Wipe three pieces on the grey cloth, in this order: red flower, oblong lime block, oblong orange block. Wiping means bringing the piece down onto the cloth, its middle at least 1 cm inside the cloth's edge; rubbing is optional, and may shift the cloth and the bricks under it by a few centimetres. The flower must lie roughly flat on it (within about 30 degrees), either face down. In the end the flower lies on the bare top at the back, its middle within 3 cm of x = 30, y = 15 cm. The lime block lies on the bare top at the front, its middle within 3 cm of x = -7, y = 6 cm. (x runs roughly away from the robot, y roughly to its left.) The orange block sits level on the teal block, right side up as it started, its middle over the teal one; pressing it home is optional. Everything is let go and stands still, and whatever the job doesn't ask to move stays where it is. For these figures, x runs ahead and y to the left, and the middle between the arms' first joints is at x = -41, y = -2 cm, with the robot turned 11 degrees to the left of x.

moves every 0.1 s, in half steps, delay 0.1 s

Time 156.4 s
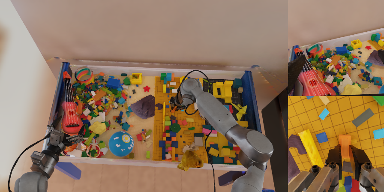C564 R548822381487599506592514465015e603725299 L435751344531530590594500467100e415758189

R496458501500498500490
R464446512505492495490
R434444520509488490490
R414466517506488491490
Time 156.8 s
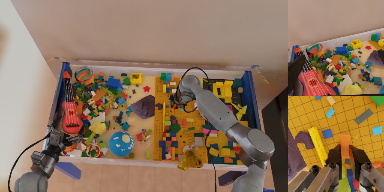C564 R542814382490599507594511469015e600724301 L435751344531530590594500467100e415758189

R422486517506490491490e436504528
R441500517504492491490e439506523
R435504514504492493490
R441506515504492491490
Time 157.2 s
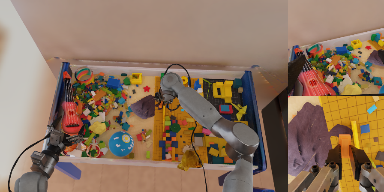C564 R527813385495599510597507476015e589723306 L435751344531530590594500467100e415758189

R450506513504494493490
R464504512503496495490
R477508511503498495490
R481512510503498495490
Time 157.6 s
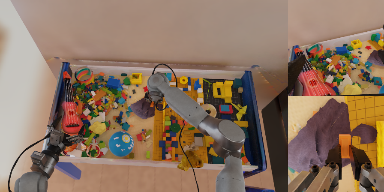C564 R518814387499599512598504480015e579723309 L435751344531530590594500467100e415758189

R484514507501496496490
R488512506501498496490e478490507
R493512505e482490506
R492506506503498497490
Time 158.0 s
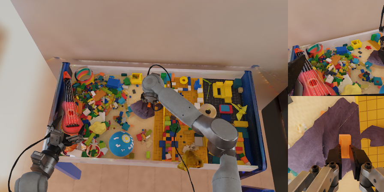C564 R515817387501599512598502482015e574723310 L435751344531530590594500467100e415758189

R492506506
R490506506503498497490
R495506503
R498504502
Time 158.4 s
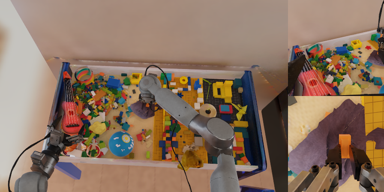C564 R513818388502599514599500484015e572723310 L435751344531530590594500467100e415758189

hold
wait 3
R500504500
R500508498
R500512498
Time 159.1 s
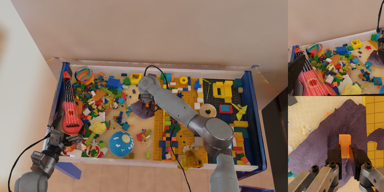C564 R513819388502599514599500483015e571723310 L435751344531530590594500467100e415758189

R500512498
R500512498
R500512500
R502512500
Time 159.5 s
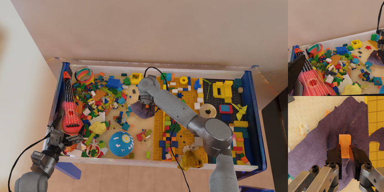C564 R513821388502599514599500483015e571724310 L435751344531530590594500467100e415758189

R502512500
R502512498
R500512498
R500500500
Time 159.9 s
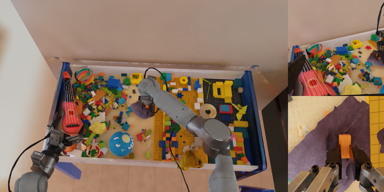C564 R513822389502599515599500483015e570725310 L435751344531530590594500467100e415758189

R500500500
hold
hold
R498500498
